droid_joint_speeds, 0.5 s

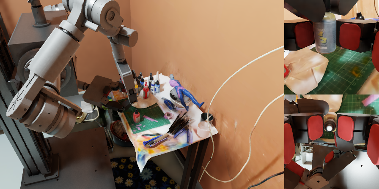R joints 41 114 119 79 -6 32 37, 345 41 113, 19 23 -96, 7 -97 -22, 3. L joints 77 60 15 -93 95 65 -103, 360 29 85, 79 -61 -7, -59 -73 -33, 3. Camera 139 -895 884, 22 75 -62, 96 -27 0

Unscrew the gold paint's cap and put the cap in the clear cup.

[-0.25, -0.15, 0.31, -0.09, -0.84, 0.10, -1.08, 1.00, 0.00, 0.00, 0.00, 0.00, 0.00, 0.00, 0.00, 1.00]
